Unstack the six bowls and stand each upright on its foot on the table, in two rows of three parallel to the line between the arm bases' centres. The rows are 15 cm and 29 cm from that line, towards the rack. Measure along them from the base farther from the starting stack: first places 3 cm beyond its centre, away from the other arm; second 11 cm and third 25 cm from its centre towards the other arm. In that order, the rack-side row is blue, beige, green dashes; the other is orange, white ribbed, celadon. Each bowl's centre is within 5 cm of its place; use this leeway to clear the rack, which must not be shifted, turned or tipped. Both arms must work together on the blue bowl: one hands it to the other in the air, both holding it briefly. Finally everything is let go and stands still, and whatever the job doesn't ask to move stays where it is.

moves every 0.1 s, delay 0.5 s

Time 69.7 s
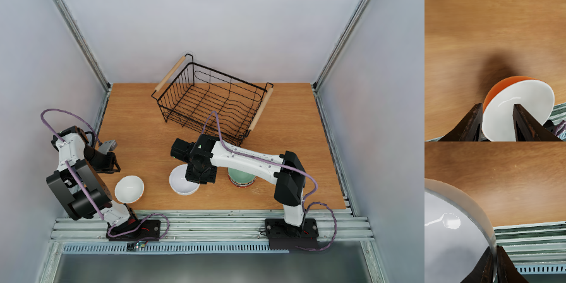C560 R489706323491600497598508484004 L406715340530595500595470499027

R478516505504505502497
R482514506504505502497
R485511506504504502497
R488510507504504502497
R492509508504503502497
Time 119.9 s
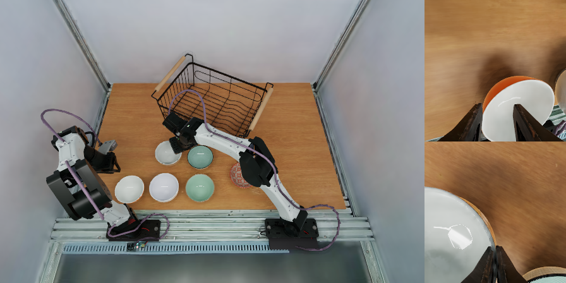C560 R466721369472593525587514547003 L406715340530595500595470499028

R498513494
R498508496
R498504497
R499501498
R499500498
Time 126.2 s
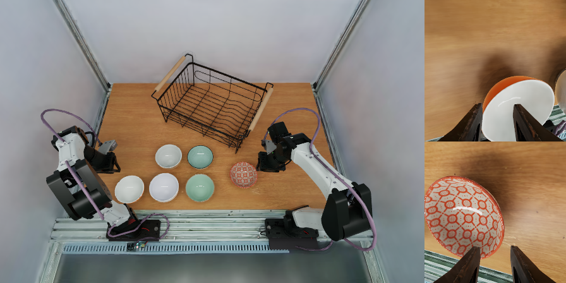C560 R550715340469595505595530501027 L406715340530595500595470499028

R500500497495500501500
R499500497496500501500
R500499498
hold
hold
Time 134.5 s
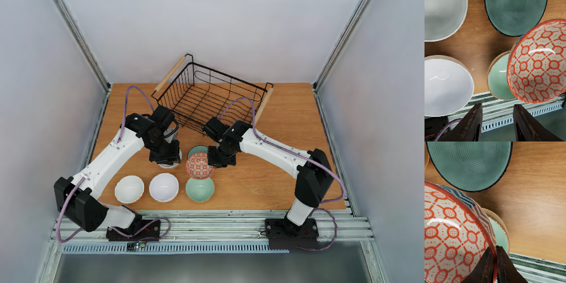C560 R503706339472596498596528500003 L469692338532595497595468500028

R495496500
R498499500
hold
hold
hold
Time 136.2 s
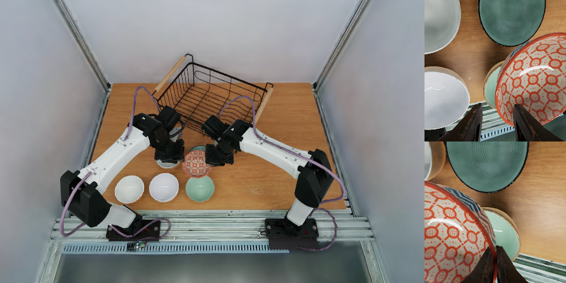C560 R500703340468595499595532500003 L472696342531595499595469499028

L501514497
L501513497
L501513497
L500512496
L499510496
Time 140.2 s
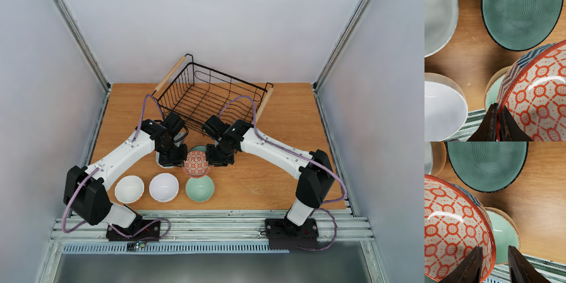C560 R500703340467594499594533500025 L474704341529596497596471501003

R539500491497496496500 L473500507
R534506489496495495500 L465501506
R530510489495495495500 L464501504
R526507490496496496500 L460501503499502502498
R522506491497496497500 L460501501498504501498
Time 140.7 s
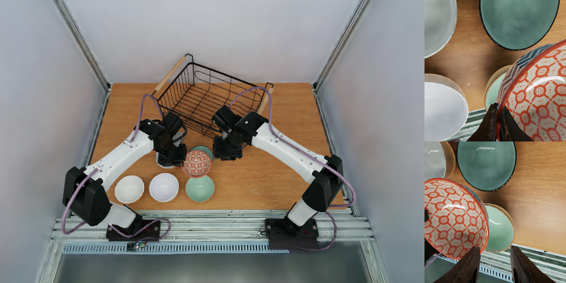C560 R508691342464593503593536498027 L473704342531595498595469500003

R519506491496496497500 L457502501498504501498
R515508491496496497500 L454503502497504501498
R510509492496496497500 L456503502497505501498
R507510492496496497500 L457503502497505500498
R506509492496497497500 L472503501497505500498
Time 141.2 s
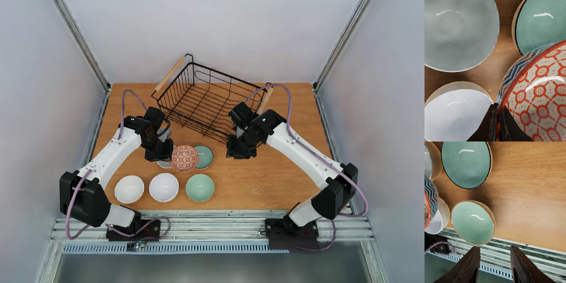C560 R518689341465594503594535498027 L460703347531595501595469501003

R505509493496497497500 L472504503497505499498
R505509492496497497500 L470504507497505499498
R504508493496498498500 L462504509497504499498
R503506496497499498500 L467504508497503500498
R501503498 L469507507497504500498
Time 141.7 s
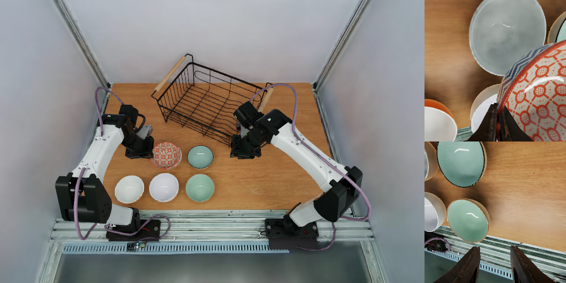C560 R521689341465594503594535499027 L441704350530595503595470502003

L469509506497505500498
L461513509497504500498
L467511507497502500498
L469515507497503500498
L470519509498504500498
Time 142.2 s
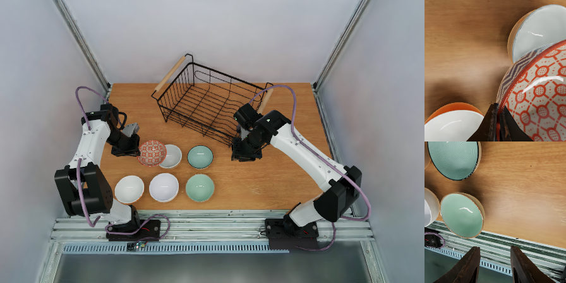C560 R523690339467594499594533501027 L428706354530595503595470501003

L468523512498503501498
L469528511
L475527510
L481525508
L485520504
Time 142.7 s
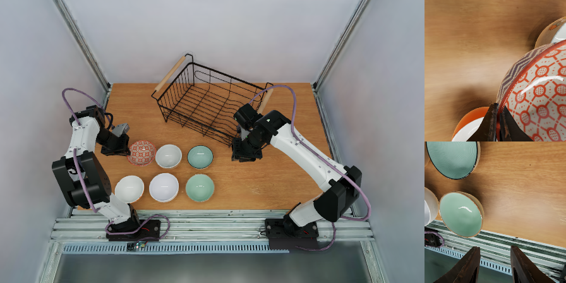C560 R523690339467595499595533501027 L417710356531595501595469500003

L489520501
L493520498497501500498
L495521496496501500498
L496522493495500499498
L497521493494500499498
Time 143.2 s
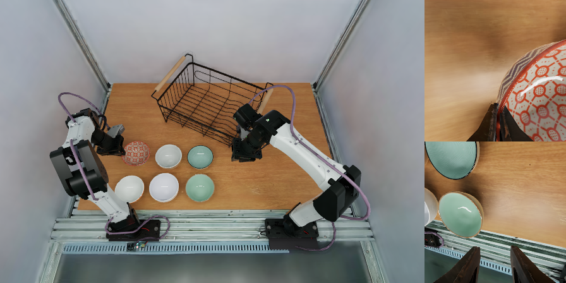C560 R523691339468595499595532500027 L409718361531595502595469498003

L497520493494500499498
L498519493494500499498
L498518492494500499498
L499516492494499499498
L499513492494499499498
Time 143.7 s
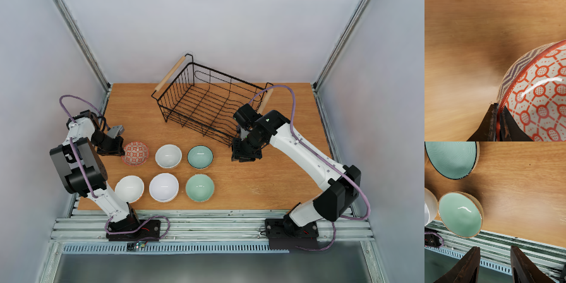C560 R523691339468595499595532500027 L407722362530595504595470496003

L499511492494499499498
L499510491494499499498
L499510491494499499498
L499510491494499499498
L499509491494499499498
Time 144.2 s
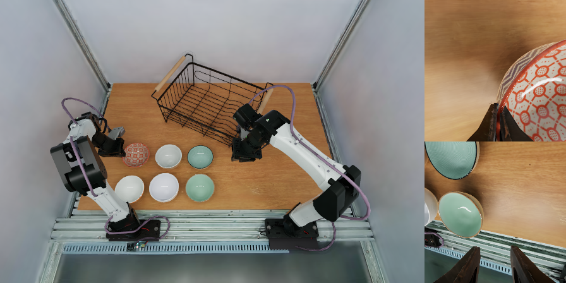C560 R523691339468595499595532500027 L406725363530595504595470496003

L500506493495500500498
L500502494497500500498
L501500496
L501499496
L501499496
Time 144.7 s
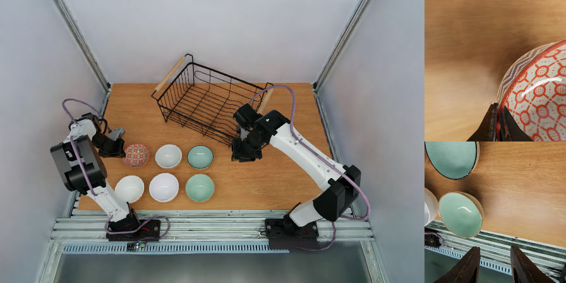C560 R523691339468595499595532500027 L406727362530595503595470497003

L501499497
hold
hold
hold
hold
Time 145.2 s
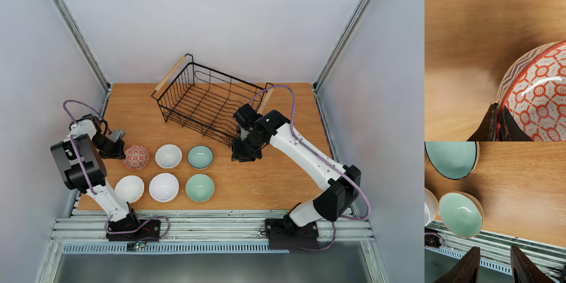C560 R523691339468595499595532500027 L406728361530595501595470498003

hold
L500499501500500500520
L500499501500500500520
L500499501500500500517
L500499502
L499500503
L499500503
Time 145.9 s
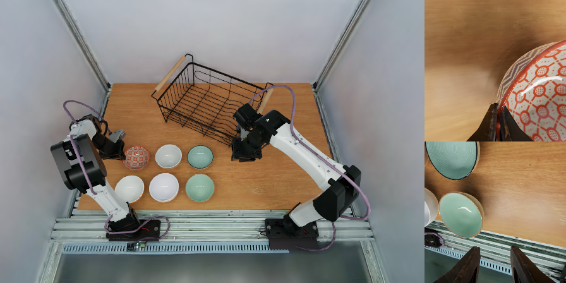C560 R523691339468595499595532500027 L406728361530595499595470498004

L499500503
L497493503501500500506
L496487503501500500506
L493478502
L492471502
L492466501
L495464499
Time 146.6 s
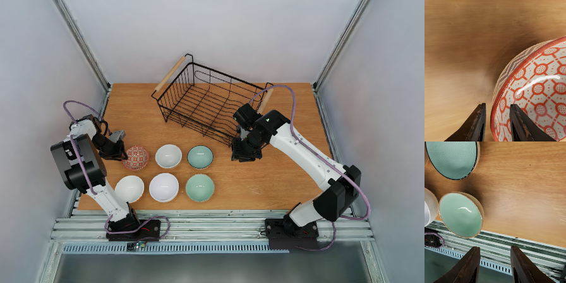C560 R523691339468595499595532500027 L406728360531595499595469498023

L497465498
L499467496
L500476496
L500483497
L499489498
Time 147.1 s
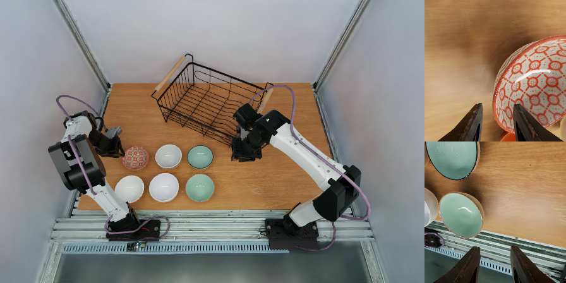C560 R522691339467595499595533500027 L404722361531595499595469499027

L498491500
L497491501503501502500
L497491502503501502500
L498492502503500502500
L498494502
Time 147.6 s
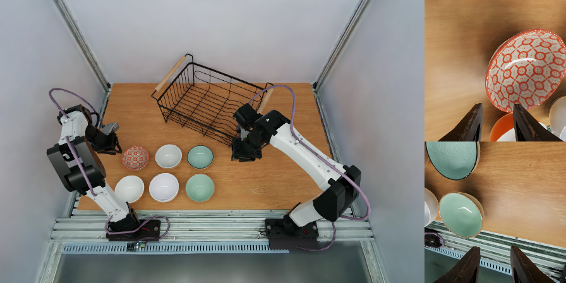C560 R522691339467595499595533500027 L404715360532595498595468499027

L499497500
hold
hold
hold
hold
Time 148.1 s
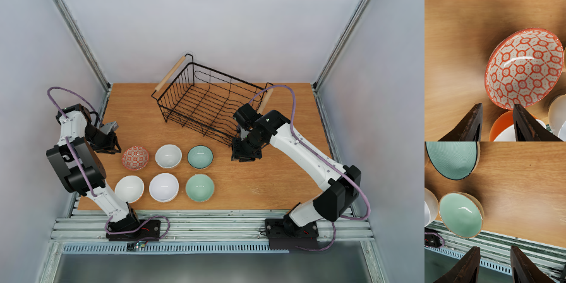C560 R522691339467595499595533500027 L404713361531595499595469498027

hold
hold
hold
hold
hold
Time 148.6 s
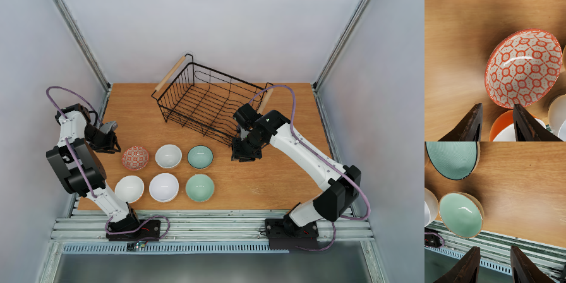C560 R522691339467595499595533500027 L404712361531595500595469498027

hold
hold
hold
hold
hold
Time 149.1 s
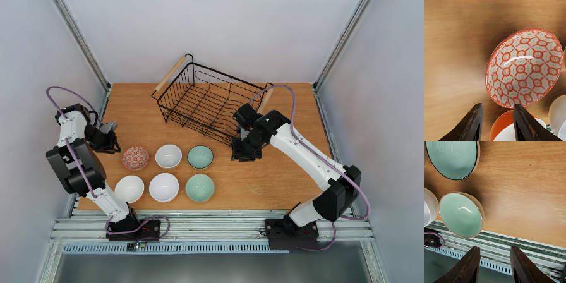C560 R522691339467595499595533500027 L403712361530595500595470498027

done
